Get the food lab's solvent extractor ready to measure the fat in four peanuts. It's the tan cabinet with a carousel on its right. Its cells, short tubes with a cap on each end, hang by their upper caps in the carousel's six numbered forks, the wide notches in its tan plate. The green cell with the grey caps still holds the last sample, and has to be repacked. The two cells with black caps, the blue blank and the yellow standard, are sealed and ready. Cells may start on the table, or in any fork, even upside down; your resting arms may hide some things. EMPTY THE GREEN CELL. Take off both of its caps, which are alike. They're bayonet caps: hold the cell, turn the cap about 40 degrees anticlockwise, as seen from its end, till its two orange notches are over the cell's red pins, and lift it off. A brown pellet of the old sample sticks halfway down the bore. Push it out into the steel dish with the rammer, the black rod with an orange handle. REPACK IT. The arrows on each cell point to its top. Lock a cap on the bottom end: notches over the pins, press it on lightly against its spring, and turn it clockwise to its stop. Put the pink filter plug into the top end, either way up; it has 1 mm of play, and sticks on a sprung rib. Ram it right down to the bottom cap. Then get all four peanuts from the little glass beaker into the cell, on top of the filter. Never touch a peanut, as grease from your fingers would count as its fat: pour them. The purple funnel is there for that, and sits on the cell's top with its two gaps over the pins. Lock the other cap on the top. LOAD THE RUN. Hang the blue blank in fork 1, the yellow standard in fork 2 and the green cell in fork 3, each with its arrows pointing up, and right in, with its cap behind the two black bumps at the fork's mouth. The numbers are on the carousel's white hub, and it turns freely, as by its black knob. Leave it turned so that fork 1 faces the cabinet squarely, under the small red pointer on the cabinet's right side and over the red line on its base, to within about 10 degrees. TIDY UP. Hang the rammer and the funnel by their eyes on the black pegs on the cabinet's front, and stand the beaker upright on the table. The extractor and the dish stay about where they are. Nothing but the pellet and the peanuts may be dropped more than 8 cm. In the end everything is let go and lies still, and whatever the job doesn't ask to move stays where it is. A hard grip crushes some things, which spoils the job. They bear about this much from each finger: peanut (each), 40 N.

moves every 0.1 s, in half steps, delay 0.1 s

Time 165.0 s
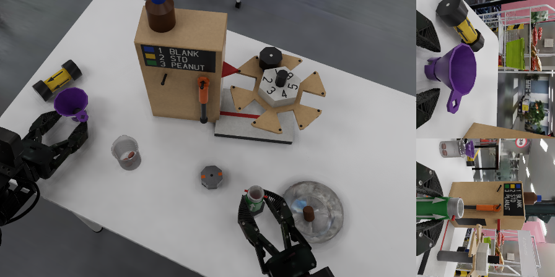C563 R519679314459502591591499541032e566644180 L421702370535528589593500463056e382636243

L506504513
L505504511
L505504511
L505504511
L505502509
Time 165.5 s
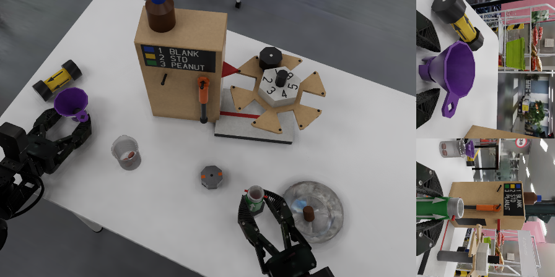C563 R519679314459502591591499541032e566644180 L423703373535528589593500463056e384638246

L501502504502502499471
L500502500502502499471
L498500501500500500477
L500498500500500500489
L500498500501500502489
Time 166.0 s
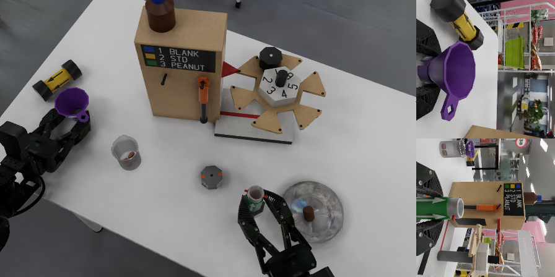C563 R519679314459502591591499541032e566644180 L423703374536527589593499462039e385639247

L498498501501500502489
hold
hold
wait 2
R480490510 L503470497
R460478519 L507442494500502500490
